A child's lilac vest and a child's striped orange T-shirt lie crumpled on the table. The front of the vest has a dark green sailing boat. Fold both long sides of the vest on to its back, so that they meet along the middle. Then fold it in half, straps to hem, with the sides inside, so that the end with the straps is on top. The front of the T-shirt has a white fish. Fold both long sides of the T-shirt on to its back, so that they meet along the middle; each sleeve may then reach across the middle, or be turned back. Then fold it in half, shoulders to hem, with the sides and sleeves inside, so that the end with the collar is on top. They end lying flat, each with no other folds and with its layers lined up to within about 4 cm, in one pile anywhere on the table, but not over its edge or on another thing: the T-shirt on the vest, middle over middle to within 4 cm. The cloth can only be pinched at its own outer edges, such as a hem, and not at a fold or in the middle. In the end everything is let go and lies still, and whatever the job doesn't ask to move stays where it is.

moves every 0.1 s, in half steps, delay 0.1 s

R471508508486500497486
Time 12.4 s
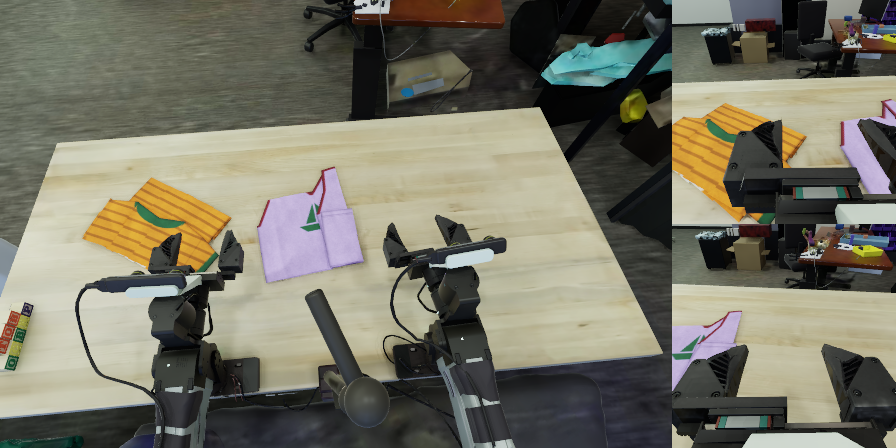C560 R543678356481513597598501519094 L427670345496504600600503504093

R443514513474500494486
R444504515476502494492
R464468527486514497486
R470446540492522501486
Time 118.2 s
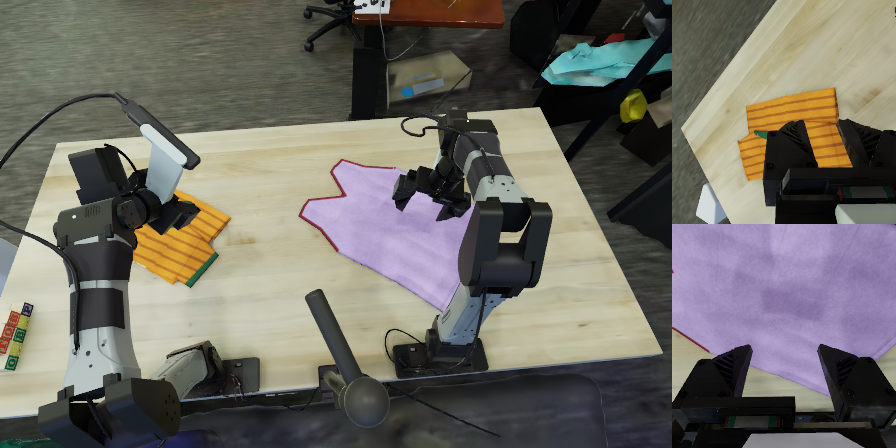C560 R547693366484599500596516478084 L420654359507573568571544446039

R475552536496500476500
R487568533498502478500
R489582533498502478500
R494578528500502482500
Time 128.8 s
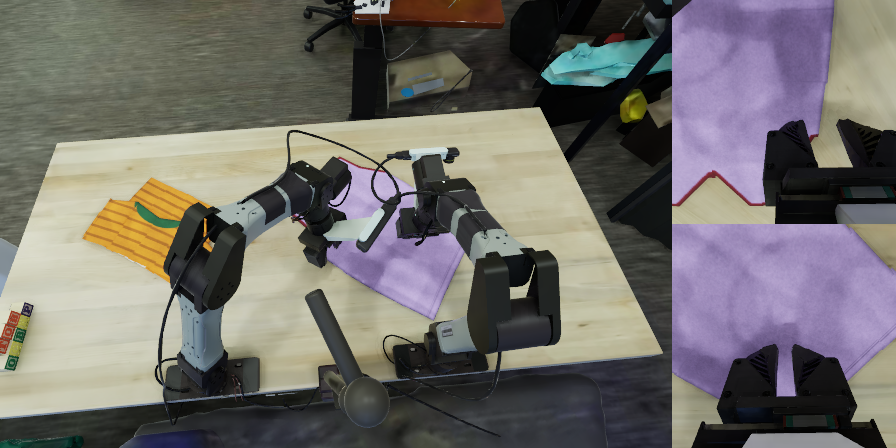C560 R546704357497598522600501507016 L496703345518597485443498418039

hold
hold
hold
hold
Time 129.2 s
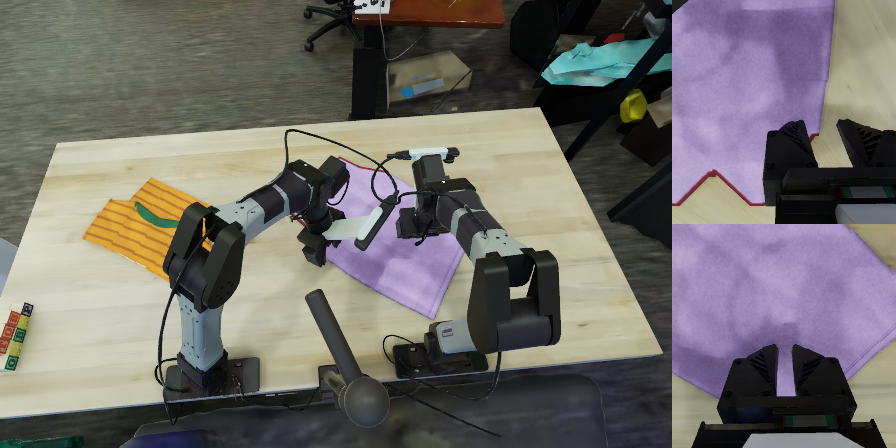C560 R546704357497598522600501507016 L496703345519597485444498418039

hold
hold
hold
R500516502 L496514498
R498528504 L492528495
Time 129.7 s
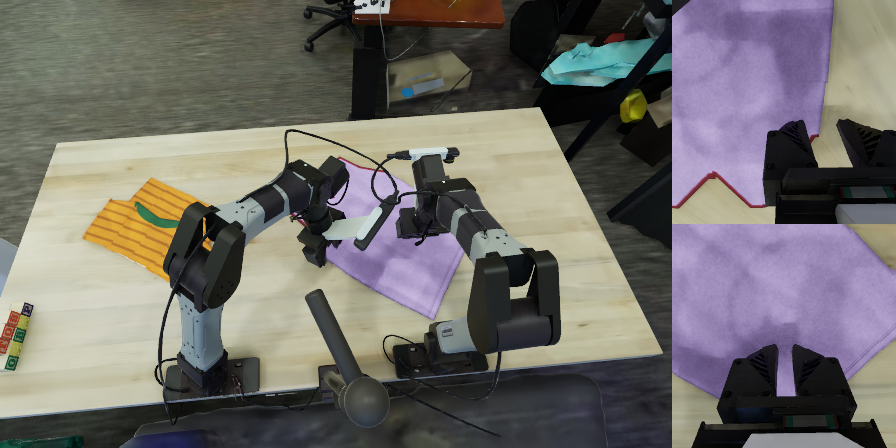C560 R546704357497598522600501507016 L496704345520597484443498418039

R498536504 L491532493
R500538498 L496528500
R500530498 L503520508
R500524500 L507516511
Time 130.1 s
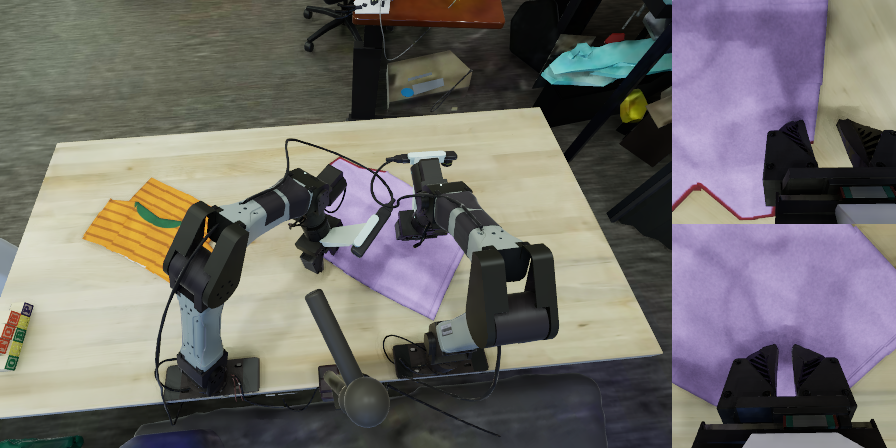C560 R546707357497598521600501507016 L494709343518597482443496418039

R498522500 L505516508
R500520498 L503512506
R500522496 L502514504
R500524496 L500516502
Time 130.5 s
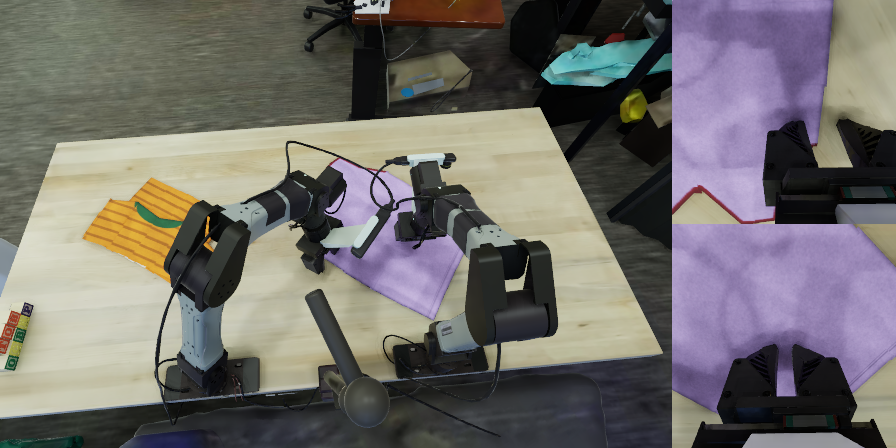C560 R546709358497597522600501507016 L495710343520597483443497418039

R499524494 L500518502
R499518494 L500518502
R501514494 L498518504
R501514492 L498518504504502502462
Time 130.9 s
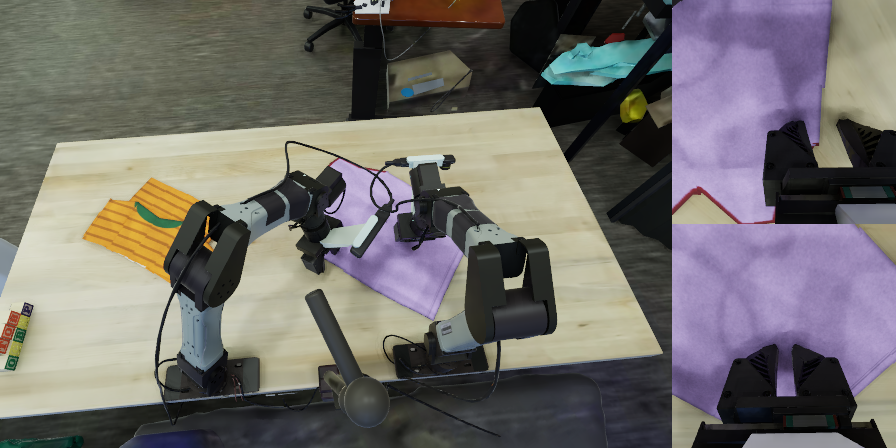C560 R546711358497597523600501507016 L495710343520596482444497418039

R501514490 L498518504504502502462
R501514490 L490518495499502506483
R501512490 L494518499501502506489
R501512488 L494516497501502506490
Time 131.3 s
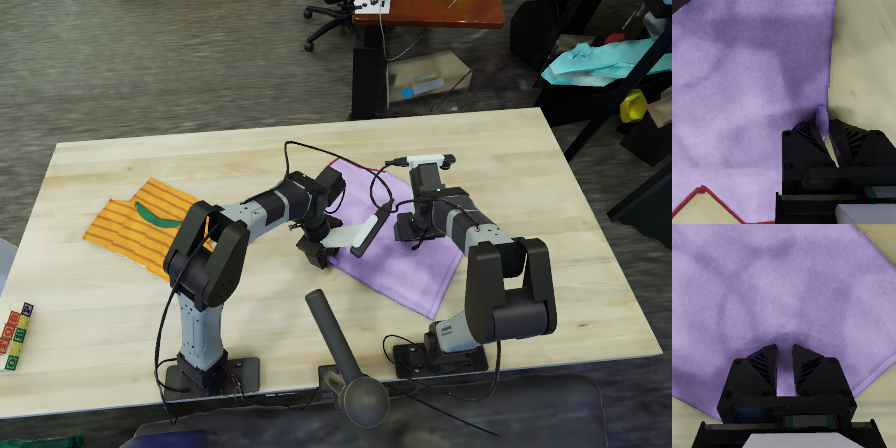C560 R546711359497597524600502507016 L496710344522596483443499418012

R501512488 L492516499501500506490
R501512486 L492516499501500506490
R501512486 L492516499499500506490
R501512486 L492516499501500506490
R501512486 L492516499501500506490
R501512486 L492516499501500506490
R501512486 L492516499499500506490
R501512486 L492516499499500506490
R499512486 L492516499501500506490
R499512486494484499500 L506508474499486506490
R499512486494468497500 L518500449499470506490
R499512486494454497500 L528496430499456506490
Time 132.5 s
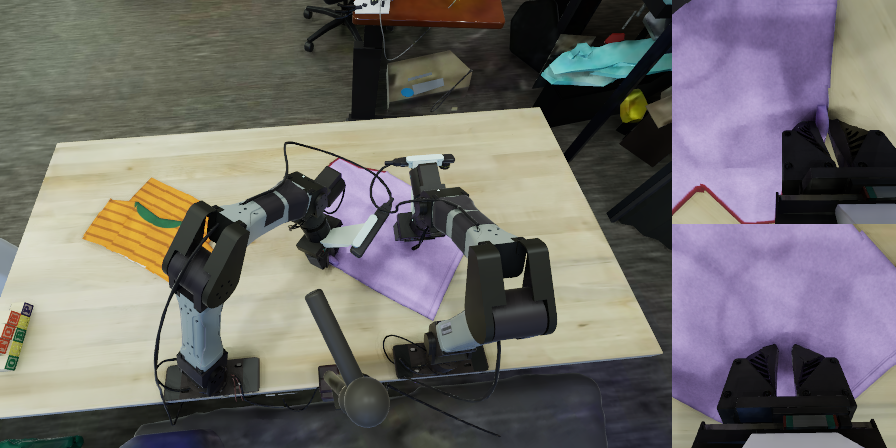C560 R546711359497597524600501508016 L496710344522596484444499417011

R499512486494448499500 L539490419499450506490
R499512486494444499500 L541488425499444506490
R497512486494442499500 L542486431499440506490
R493512485492442499500 L546486438502438504490
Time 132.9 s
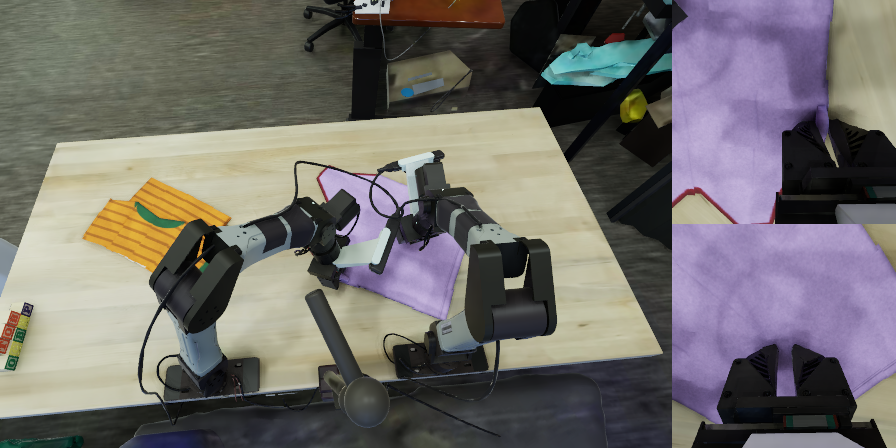C560 R546711359493597524595499532016 L503710331524596489464498407011

R491512483492442501500 L549486442502436504490
R490512481490444503500 L548488452502438502490
R490512477490448503500 L545488468504442502490
R488512475488454503500 L536488479506448503490
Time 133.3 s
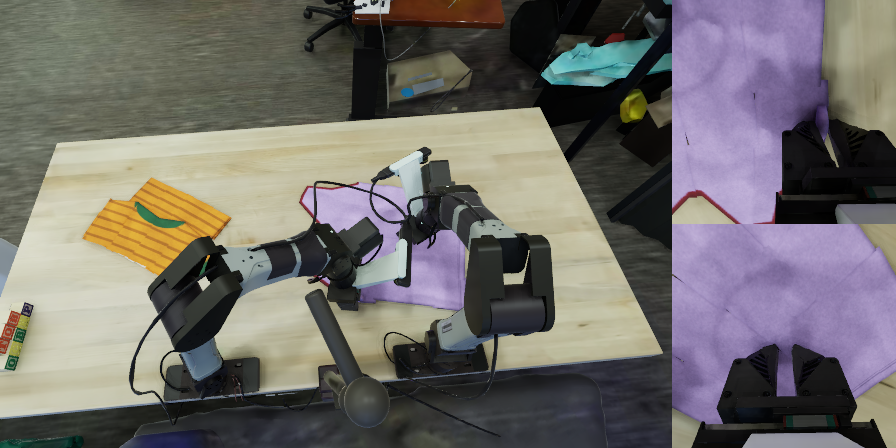C560 R547711361489597523584497555016 L511710319524597493487496401011

R488510473488468505500 L521488494506462503490
R486512471488472505500 L516488497506468503490
R488510471488476505500 L516488499506472503490
R488510473488478505500 L518488496506474503490
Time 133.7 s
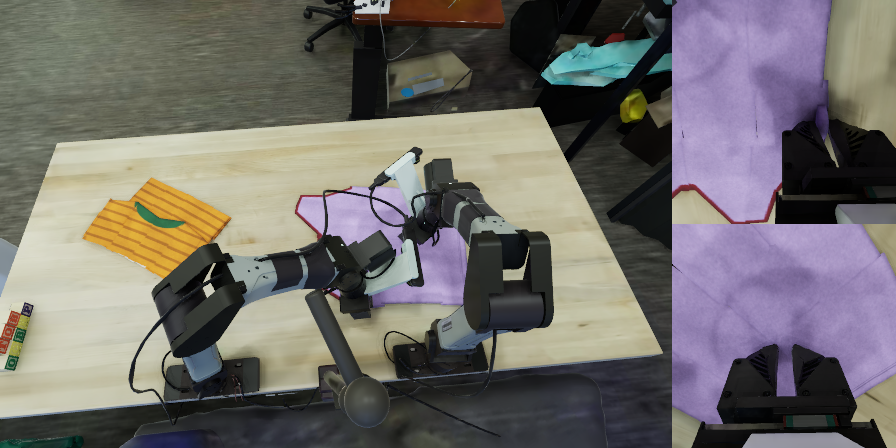C560 R547711361486597521574496567016 L515710316525597497504496400011

R488510473486480505500 L518488496506478503490
R488510475487482507500 L520488500506480501490
R488510475487484507500 L520488500506480501490
R488510473487484507500 L522490500508482501490
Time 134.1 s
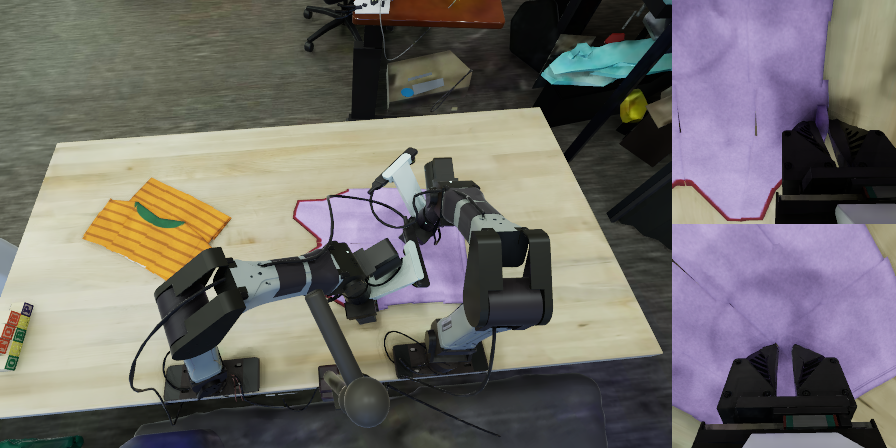C560 R547711361485597520569496573016 L517710313524597499512496401011

R488510473488486505500 L522490500508484501490
R488510473486490505500 L518490504506488501490
R490510473486492505500 L513490509506490499490
R490510473486494505500 L509490511506492499490
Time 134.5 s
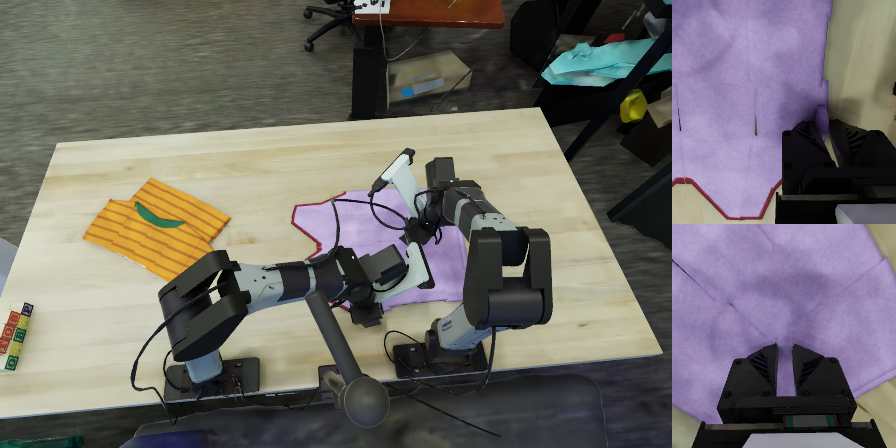C560 R546711361484597520565495576016 L519710312523597501517497402011

R490510473488496505500 L509490511506494501490
R490510473487496507500 L509490509506494501490
R490510473487496507500 L509490509506496501490
R490510473487496507500 L507490507506496501490
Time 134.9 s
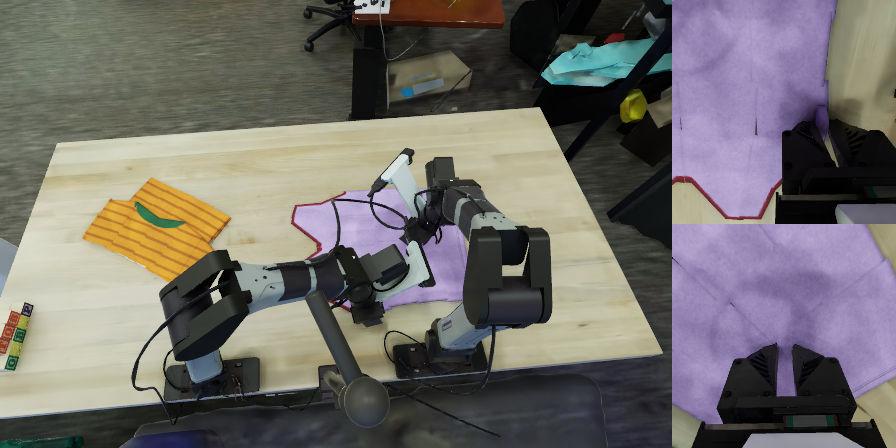C560 R546711361484597519564495576016 L519710312523597502519497402011

R490510473486498505500 L506490505
R490510473486498505500 L504490504
R490510475488498505500 L506492503
R490510473488498505500 L506492503
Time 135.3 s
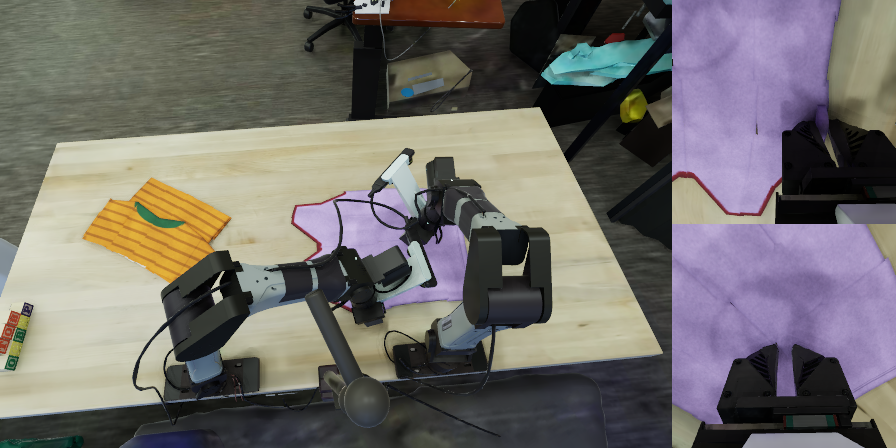C560 R546711361484597519564496577016 L519710313522598504520499402011

R490510473488498505500 L506494503
R490510473488498505500 L506494501
R490510473488498505500 L504496500
R490510473488498505500 L504496500
R490510473488498505500 L504496500
R490510473488498505500 L504496500
R490510473488498505500 L504496500
R492510473488498505500 L504496500
R492510473488498505500 L504496500
R490510473488498505500 L504496500
R490510473488498505500 L504496500
R490510473488498505500 L504496500
R490510473488498505500 L502496500
R490510473488498505500
R490510473488498505500
R505480484488502505509
R518448496489504507509
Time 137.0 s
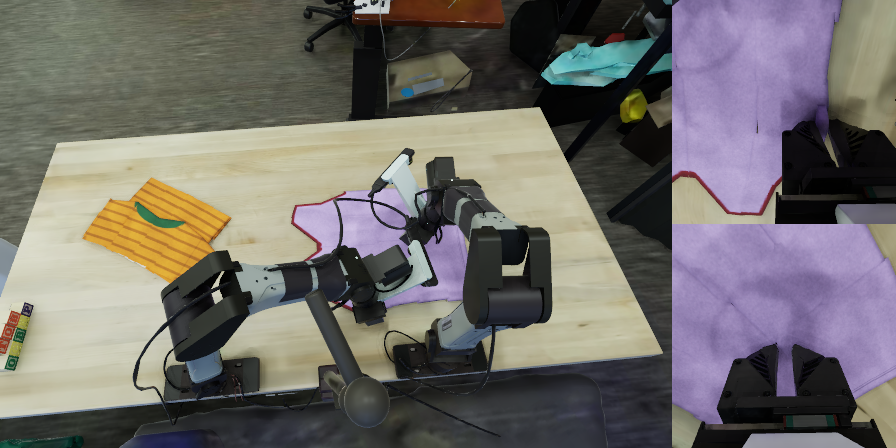C560 R546711361484597519564496577018 L520709313522597504521500402011

R528446504495518510513
R529450515505530510508
R523470510509538513512
R523474514513544513508
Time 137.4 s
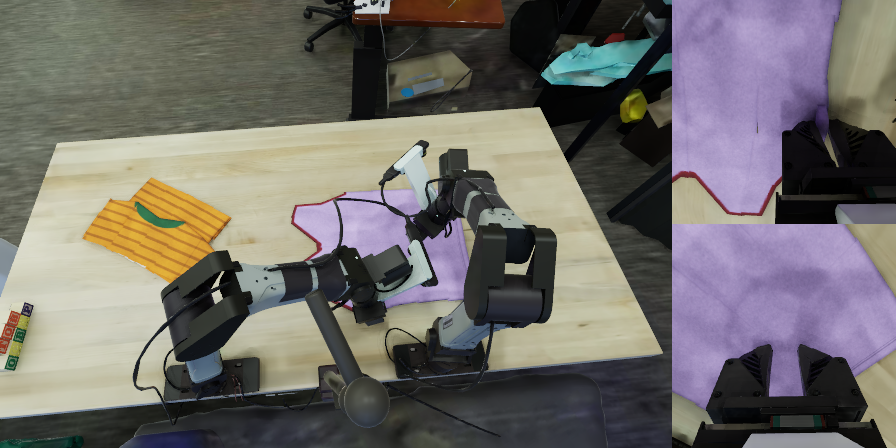C560 R552707362484597518572499570033 L520709313522597504521500402011

R526478520515546513512
R530480527519548514508
R531478533521550514512
R531476535523550512508
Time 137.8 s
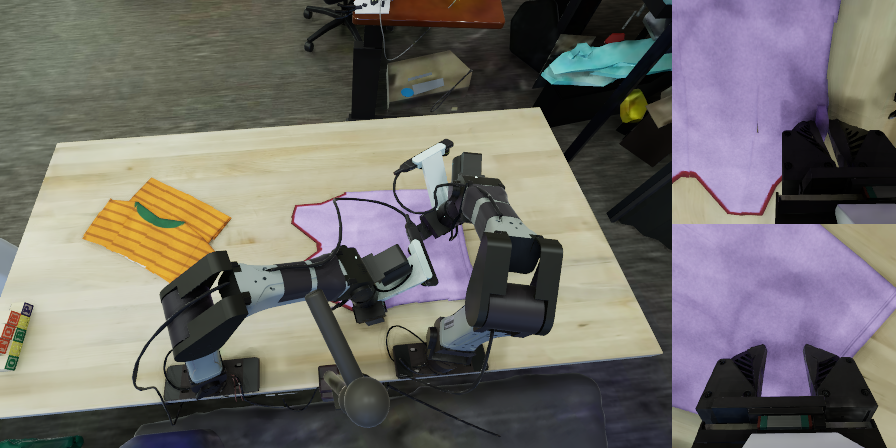C560 R558707363486596525586499551048 L520709313523597504520500402011

R531474541523550512512
R533474541525550512509
R535476539525550510512
R535476537525552508508
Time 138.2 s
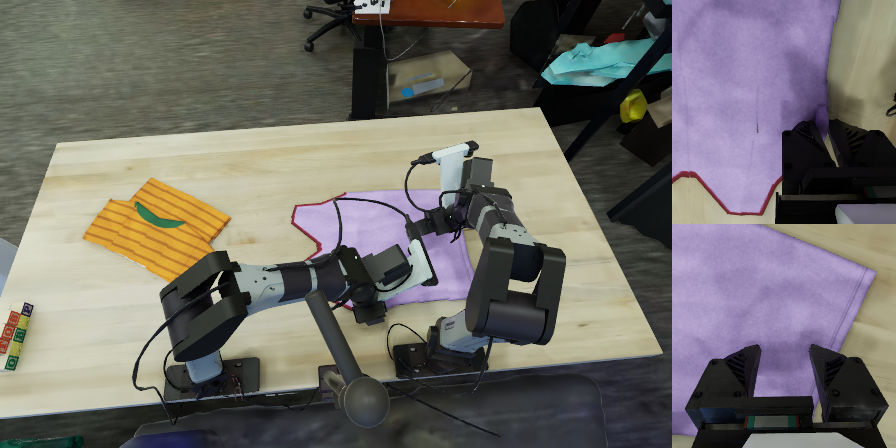C560 R562707366489593535596500529063 L520709313523597504520500402011

R533486537522538506505
R533494535518526504500
R531500533514516501500
R522502526510510499500
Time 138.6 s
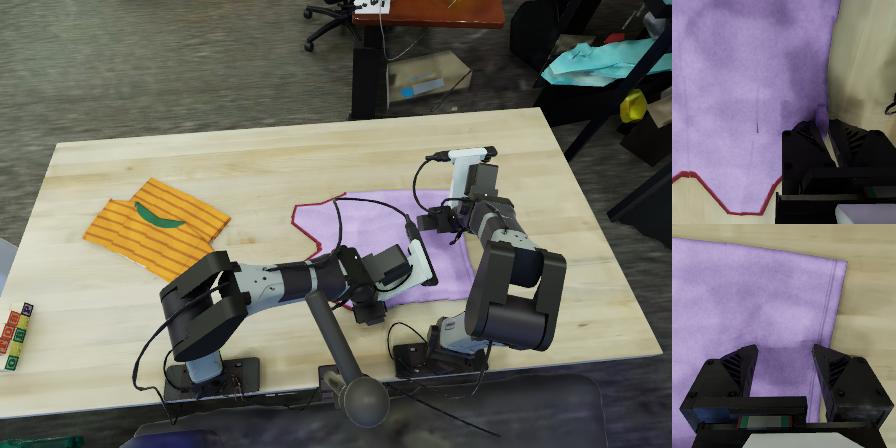C560 R567708368493590542599502512069 L520709313523597504520500402011

R510506521508506499500
R509504517508504499500
R507506515506502499500
R507504515506502499500
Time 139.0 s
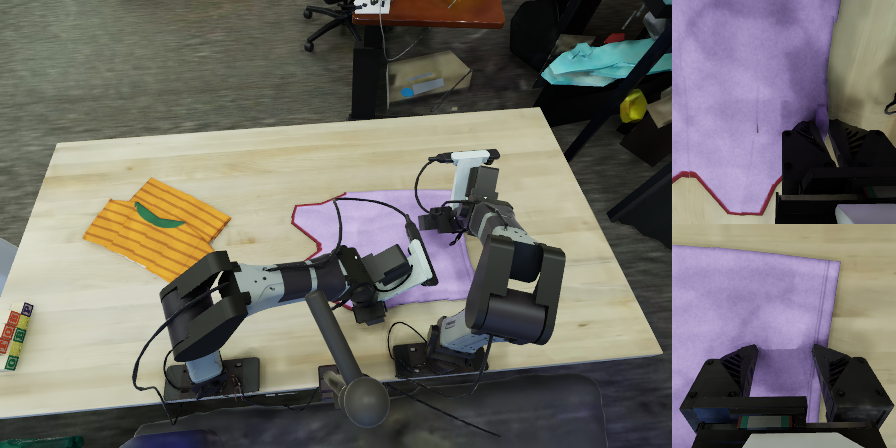C560 R568710370494590544600502509069 L520709313523597504520500402011

R505508510
R505514506
R504516504
R504516500
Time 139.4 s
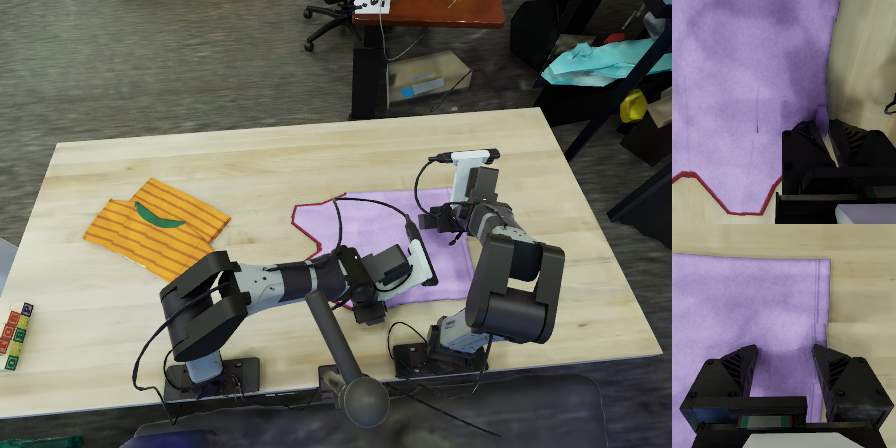C560 R568710372495588547600501509069 L520709313523597504520500402011

R502516498
R503516494
R503516494
R503516494
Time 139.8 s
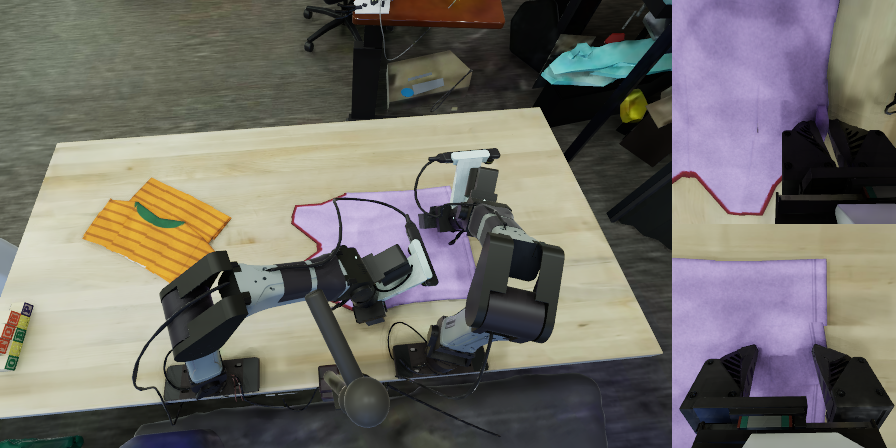C560 R568711372495588548600501510069 L520709313523597504520500402011

R503516492
R503516492
R503516492
R503516492 L499478516496502500490
R503516492 L497452532492504497490
R501516492 L499434538490506497490
R501516492 L498422550490506497490
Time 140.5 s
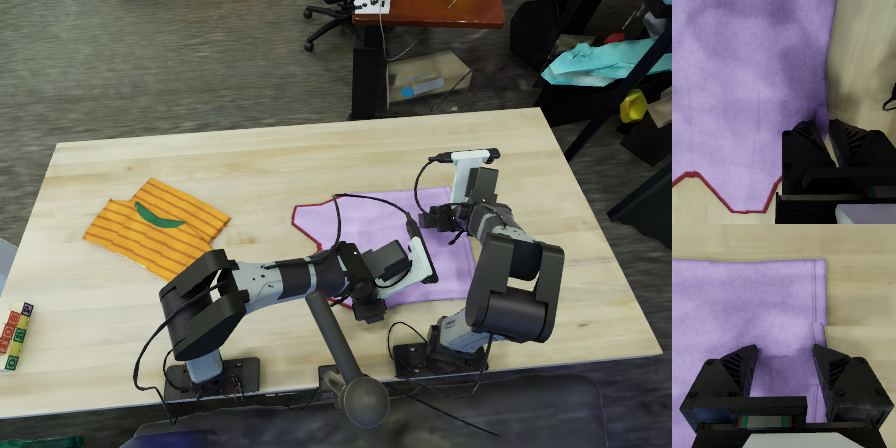C560 R568711372495588548600501510069 L520706315524597502519497402011

R503516492 L492424547488510501490
R501516492 L487436539488510505490
R501516492 L482446541487510507490
R501516492 L478460540487508511490
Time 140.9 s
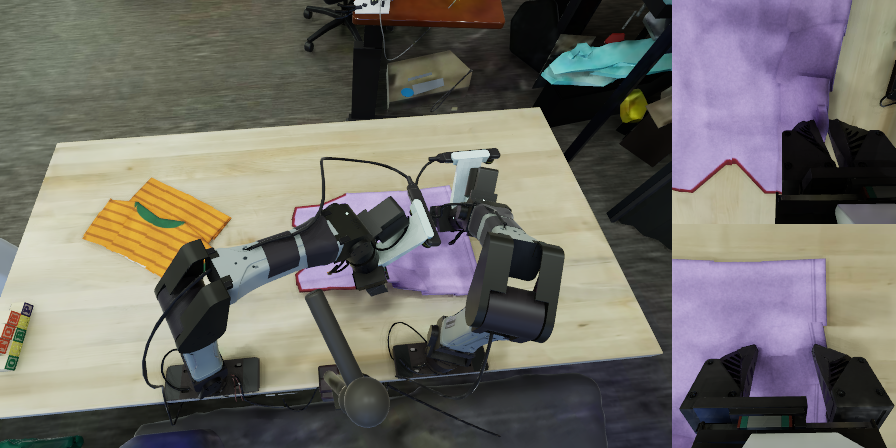C560 R568711373495588548600500510069 L522692324530595501517495402011

R503516492 L477468538487506513490
R501516492 L478468546489504511490
R501516490 L478466550491504511490
R501516490494502501500 L480470548491504511490
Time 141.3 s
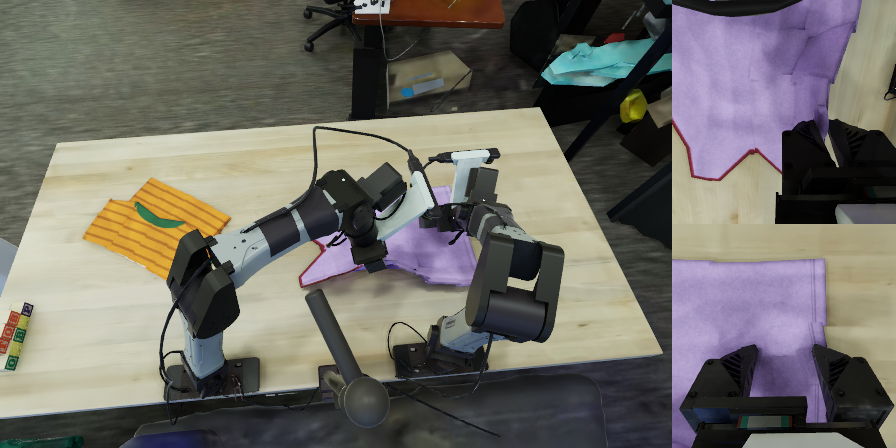C560 R568711373495587548600500510069 L521682334529596498515493401011

R501516490494502501500 L479480556492502503490
R501516490494502501500 L479488562492502497490
R501516490494502501500 L479498556490502497490
R501516490494502501500 L489514561489502489490
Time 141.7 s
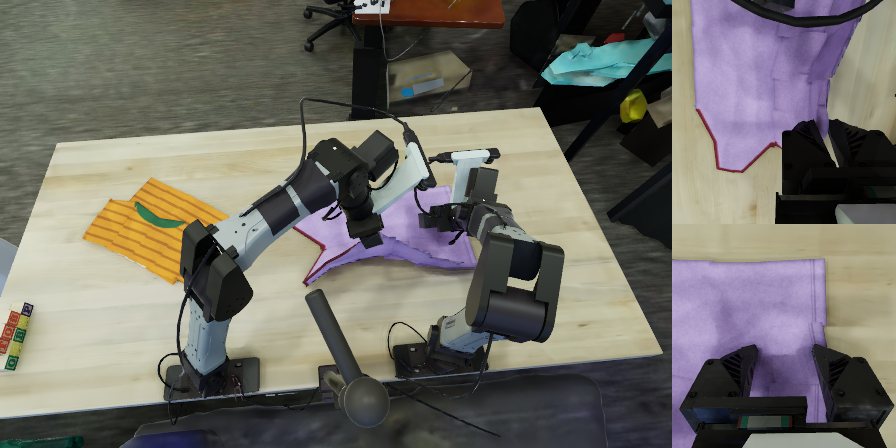C560 R568711373495587548600500510069 L519675345531595499516493401011

R501516490494502501500 L495530560486502481490
R501516490494502501500 L498544544472500477490
R501516490494502501500 L505550533464500475490
R501516490494502501500 L513560513454500476490
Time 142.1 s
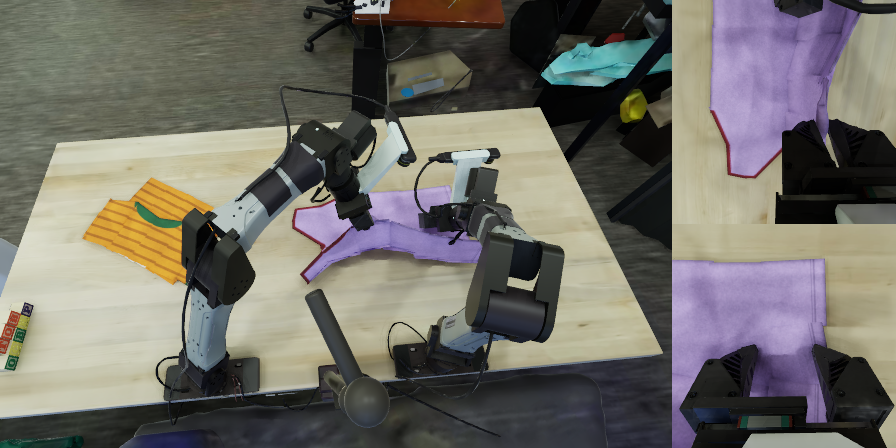C560 R568711373495587548600500510069 L516677354539592493517485403011

R501516490494502501500 L518556502452500474490
R501516490494502501500 L519548494452500472490
R501516490494502501500 L515544489450498472490
R501516490494502501500 L512556481452498476490
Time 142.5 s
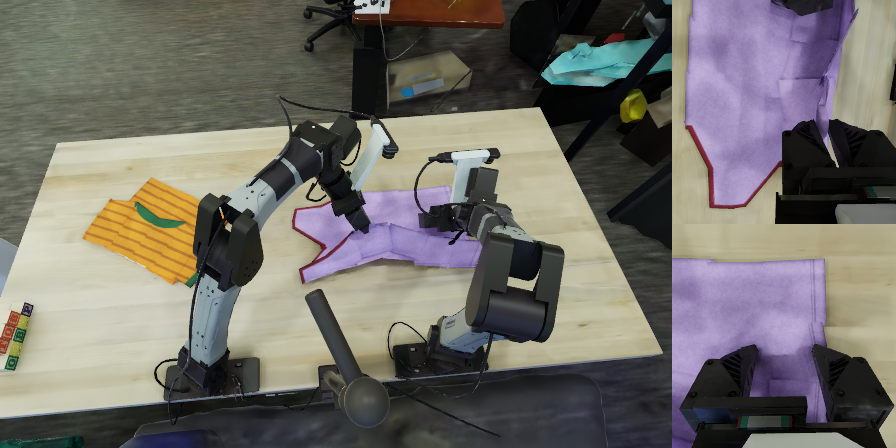C560 R568711373495587548600500510069 L517686355549583475516463408011

R501516490494502501500 L510570473451498482490
R501516490494502501500 L509582463453500486490
R501516490494502501500 L511586463455500488490
R501486490494502501500 L508564473467500491518
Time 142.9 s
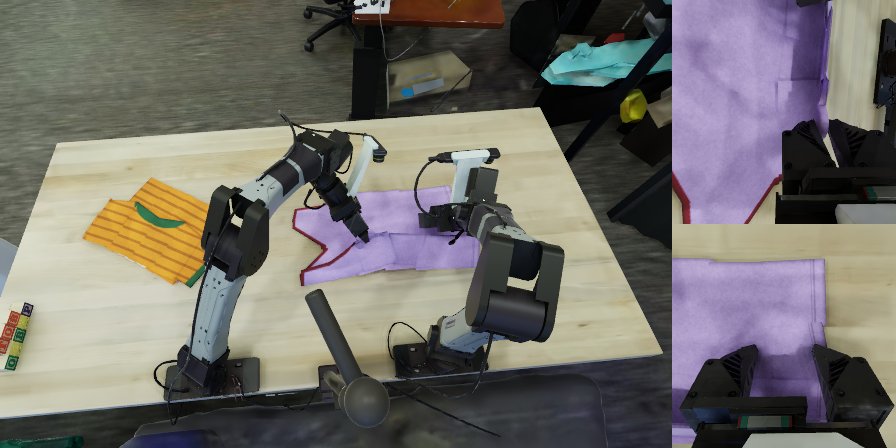C560 R568711373495587548600500510069 L518695352555573460513445418011

R501456490494502501500 L505536484477498492518
R501426490494502501500 L501520494486500495514
R501424494 L501512494488498497500
R495424508500512502500 L484490505489492491511
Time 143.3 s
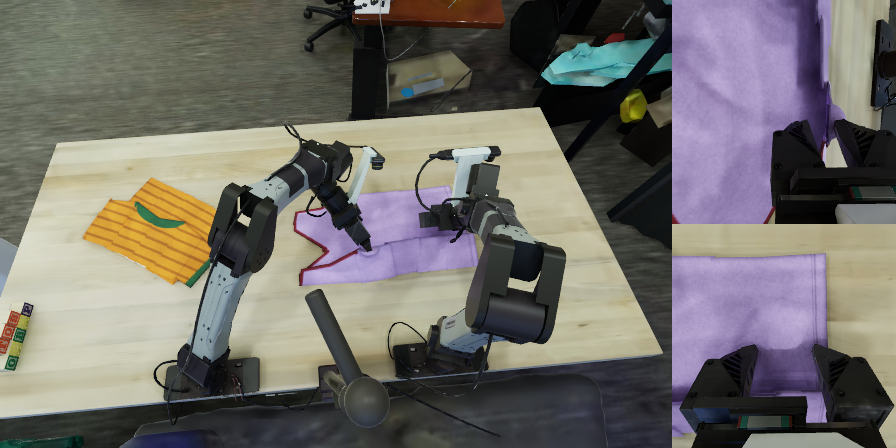C560 R568707371494589545600502509069 L519700350557568455511439422028

R485440511497524506500 L468466517489484483512
R481448512493532507500 L458446526492480477507
R470444521491540509493 L465450515514486479500
R470440527489548511493 L480458496536496481500
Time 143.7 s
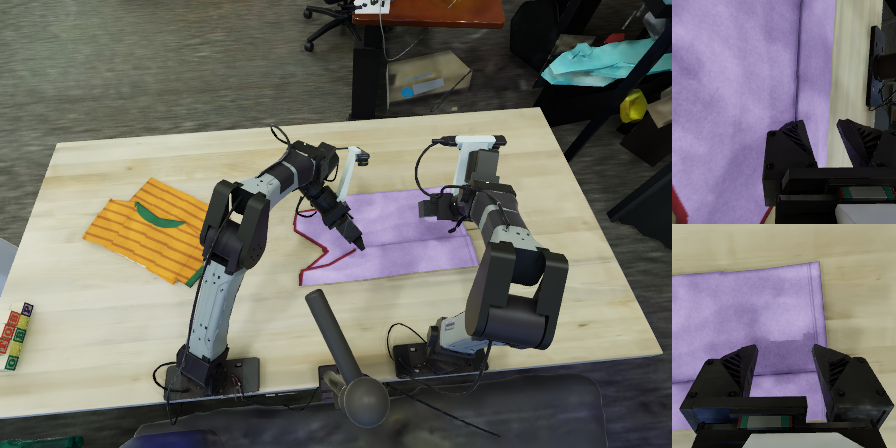C560 R566700373497590543600504500068 L513699353564563456515434426039

R470446527487556511491 L490478481551502486505
R470452521485560513494 L500498482559506489505
R473460516483562513492 L497514494563504493505
R473464516483564513495 L496520504565502496500
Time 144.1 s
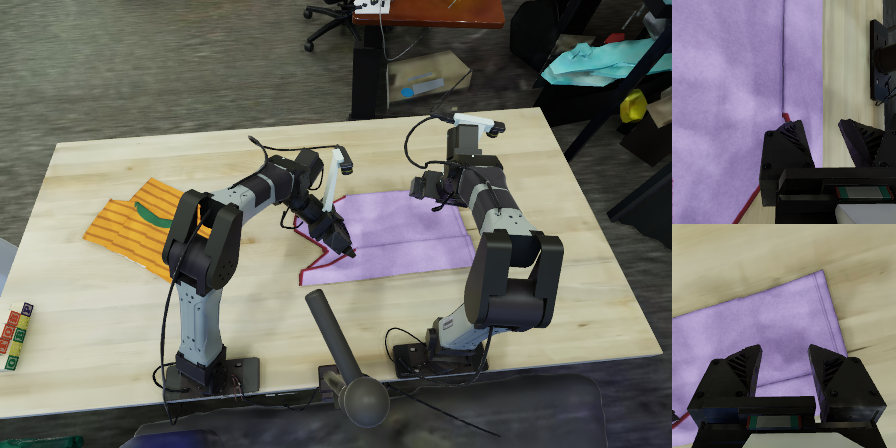C560 R559693378500593538597509478057 L509697346568566468511448415044

R473468516483562511493 L493518509567502496500
R471472514483562511495 L495514512569502496500
R471476512483562511493 L495510514569502496500
R471478512483562509495 L495510514569502496500
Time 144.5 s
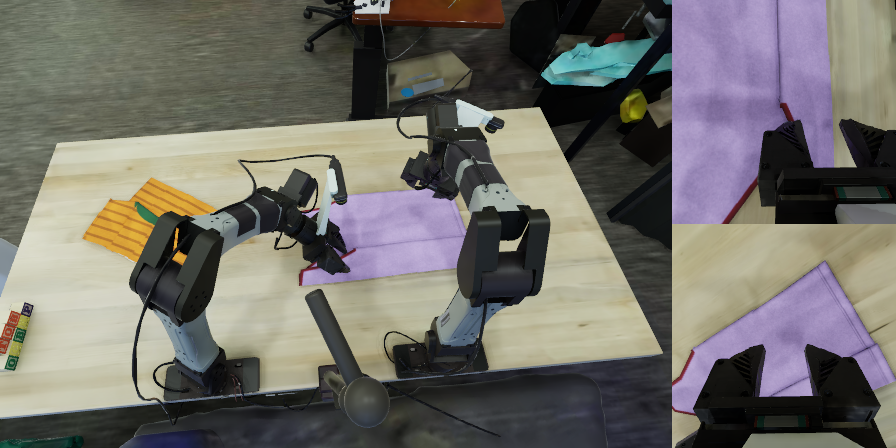C560 R554690382503595530588512455050 L506701341568571483509468405046

R471482512483562509492 L500502524554500497500
R471486512483562509495 L507492533538498497500
R471492510483562509500 L513484539526498496500
R471496508483560509500 L509486531518498498500
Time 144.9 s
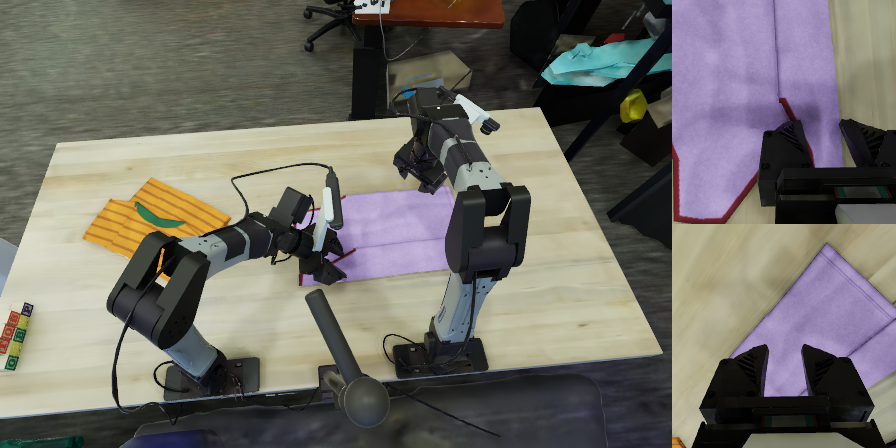C560 R547689387504598520569512429041 L504704340569572498507491401046

R469500507481560508500 L506490521512498499500
R467502507481560508500 L505490516510498501500
R465508509481560510500 L505492510508500501500
R461512505481558510500 L503492506
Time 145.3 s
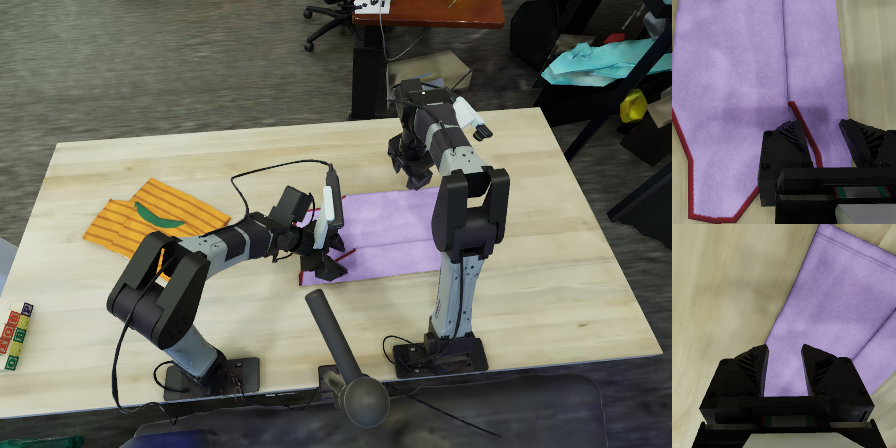C560 R541691392503599513546510412041 L505703342569572502507496400046

R460518503479558512500 L503492506
R460520501481556512500 L502494504
R470512493483542509500 L502496502
R479514486488528505500 L502496502
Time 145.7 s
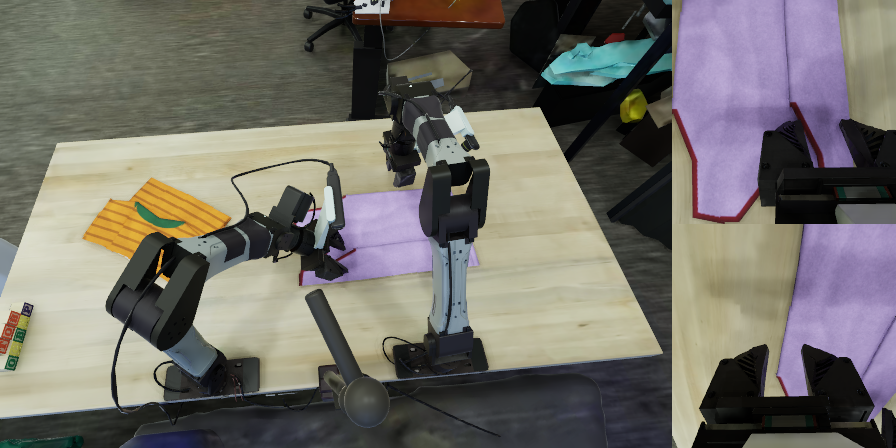C560 R535696396500600505521505402041 L505703343569573503507498400046

R487514485490518503500 L502496502
R489516487492512501500 L502496502
R491522487492510501500 L502496502
R491528487492506501500 L502496502
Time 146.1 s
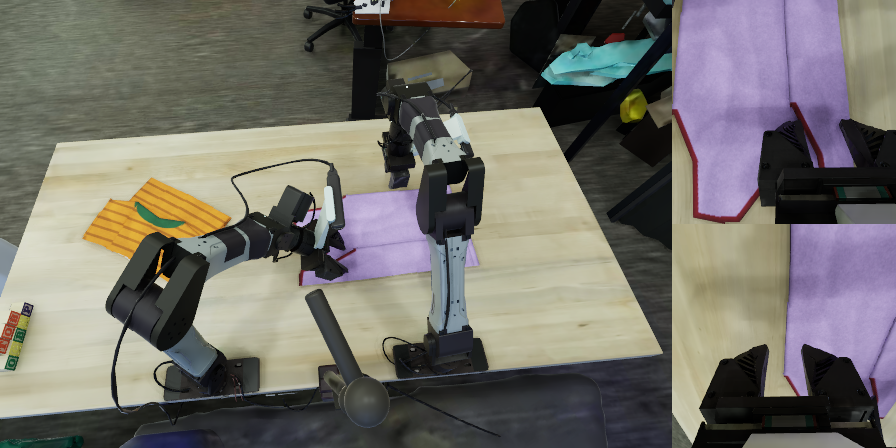C560 R534698396498600503511503401041 L505703343569572503507498400046

R491526489494506499500
R493522491494504499500
R493520493
R493520493496504500500
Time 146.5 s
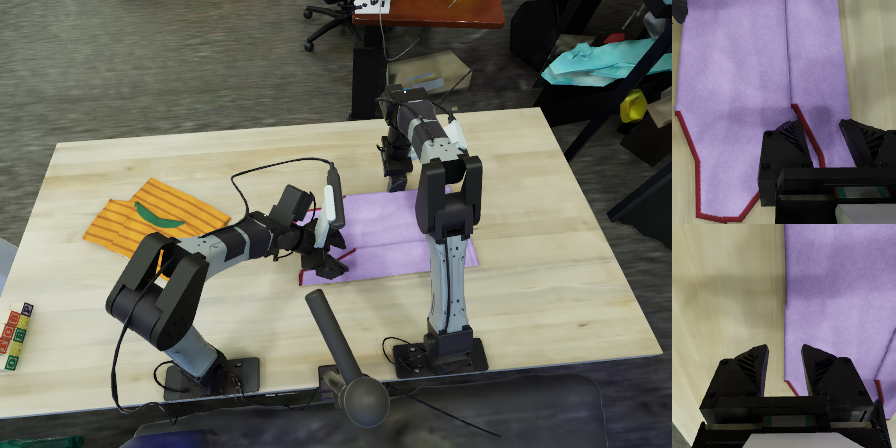C560 R533702396497600501508502400041 L505702343569572504507498400046

R495516492
R495510490
R495502492
R495502490
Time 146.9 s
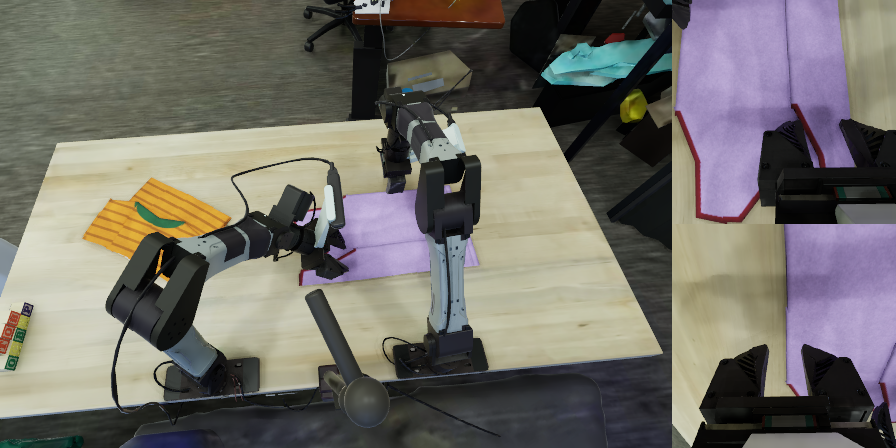C560 R533704396497600502507502400041 L505702343569572504507498400046

R495502488
R495502488494498499500
R497502488494498499500
R499500488
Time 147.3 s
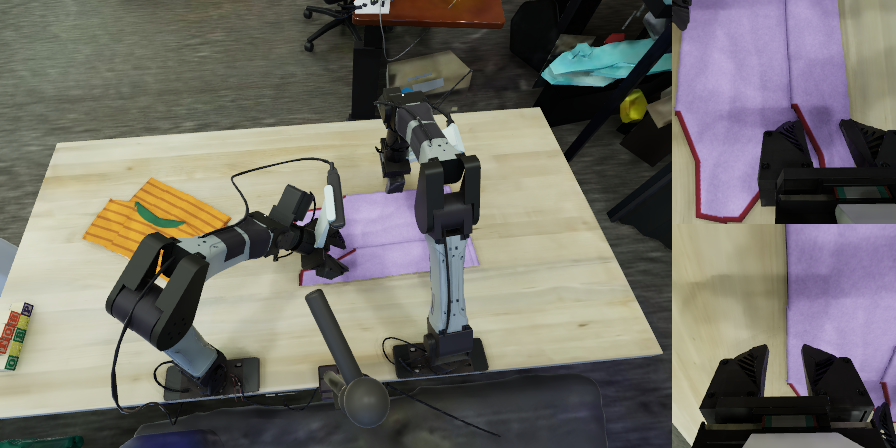C560 R532704396497600501507502400041 L505702343569572504507498400046

R501498492
R500496496
R500496500
R500494504
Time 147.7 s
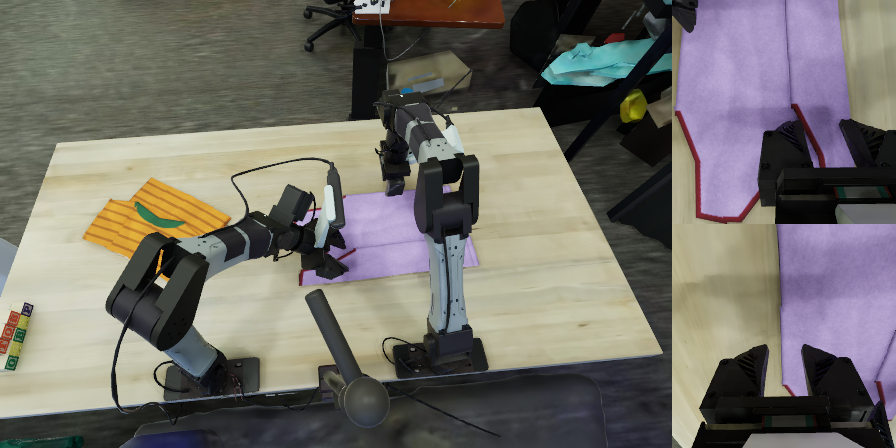C560 R532705394498600498507499400041 L505702343569572504507498400046

R500494504
R500494504
R500498504
hold
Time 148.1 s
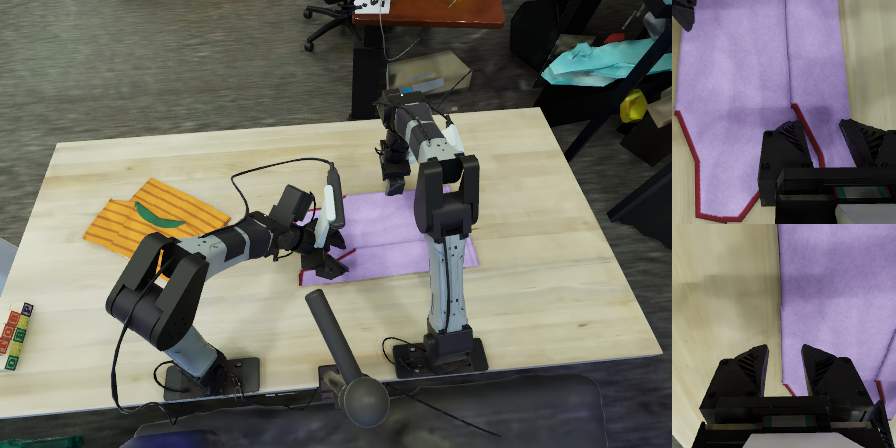C560 R532704395498600499507499400041 L505702343569572504507498400046

hold
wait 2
R500516500 L506516501
R500528500 L510526501
R500536498 L514536501
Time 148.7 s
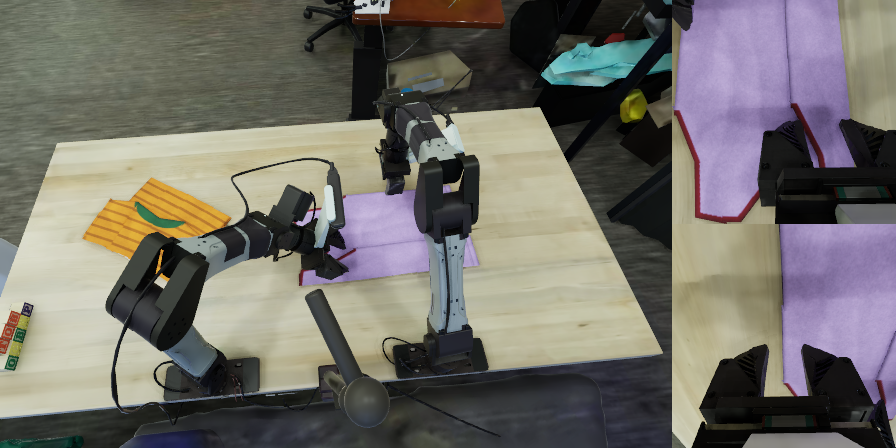C560 R532704395497600499507499400041 L505702343569572504507499400046

R500540498 L510544499
R500534502 L504548496
R500530504 L499548494496496502500
R500530504 L497546492494496501500
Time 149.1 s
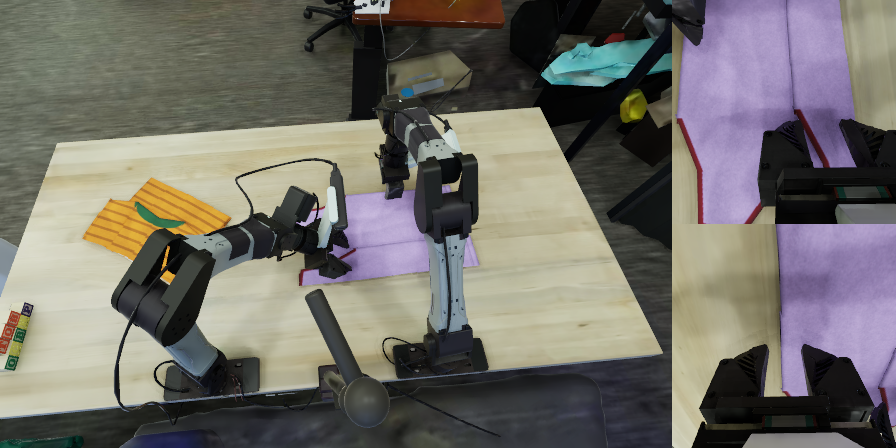C560 R532708394498600498507499400041 L507703344570571505506501400046

R500524502 L497544492494498503500
R500522502 L497544492494498503500
R500524500 L497546492494498503500
R500524496 L495544492494498503500
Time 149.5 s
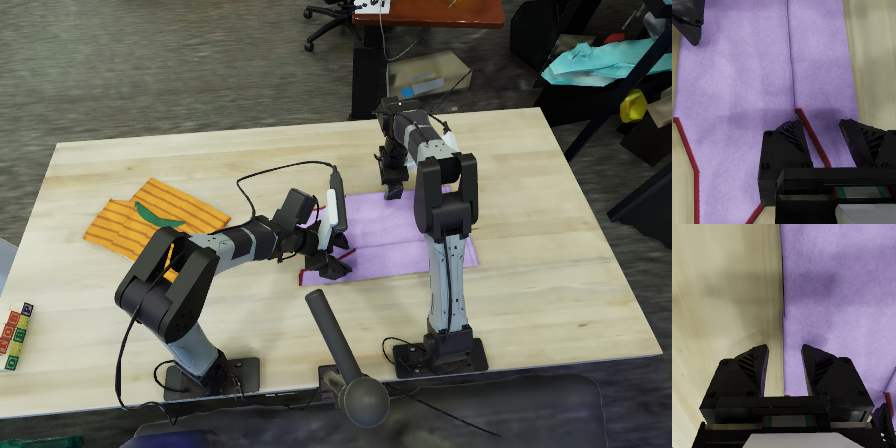C560 R532710395497600500507500400041 L507706344570571505506501400046

R500520496 L495542490494498503500
R500520496 L495538488494498503500
R500520496498500500460 L495536490494498503500
R500520496498500500460 L493534487494498503500
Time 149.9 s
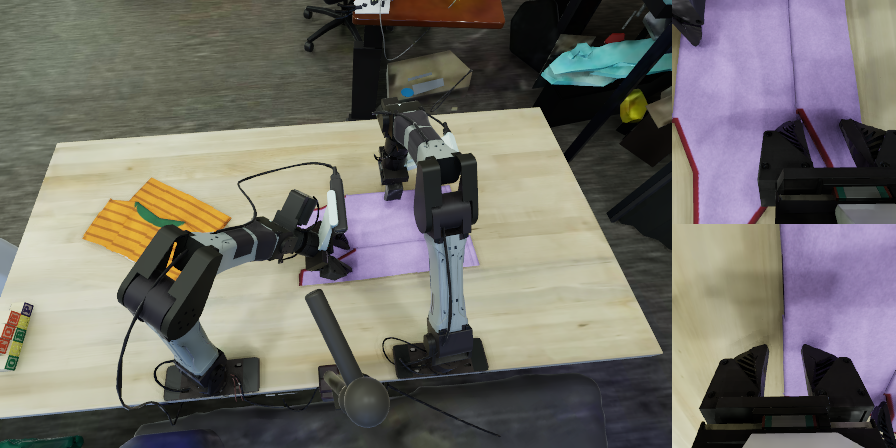C560 R532711395497600499507499400030 L507707345571571505506501400046

R502520502500500500482 L493536487492498505500
R503520492498500500489 L493530487494498503500
R503520492498500500489 L497518494
R503520494498500498489 L495518492496498504500
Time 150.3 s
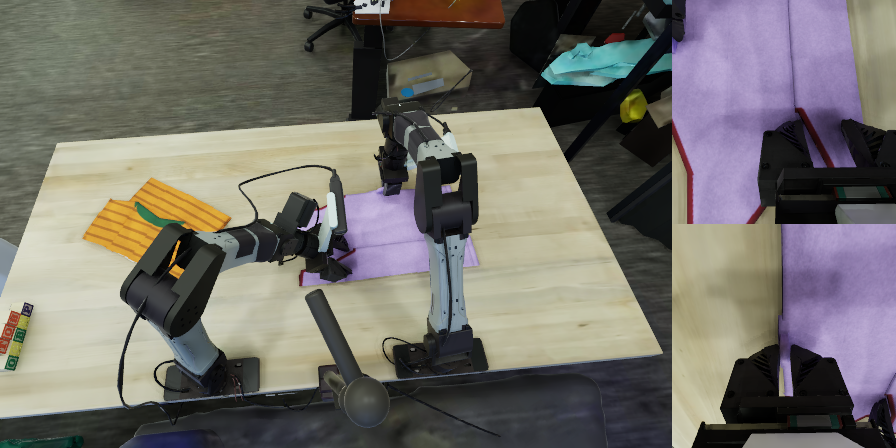C560 R532711396497600501507501400012 L507709344571570505507500400046

R503518494 L495518492495500506500
R503518492 L493518491495500506500
R503518492 L491518491495500508500
R503520492 L491518491495500508500
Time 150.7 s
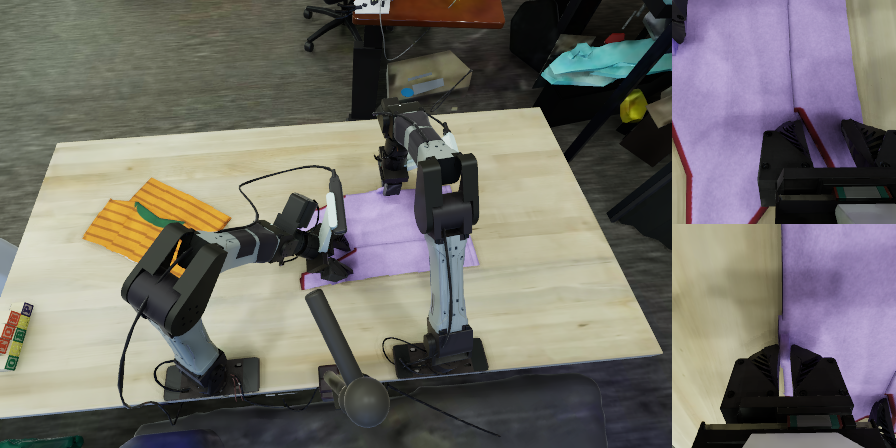C560 R532711396497600501507501400012 L508709344572569505507500400046

R503518492 L489518491495500508500
R503520492 L489518491495500508500
R503518492 L489516491495500508500
R503518492 L489516491495498508500
R504492482498500498490 L489516491495500508500
R505464470502500498490 L489518491495500508500
R505444464504500500490 L489516491495500508500
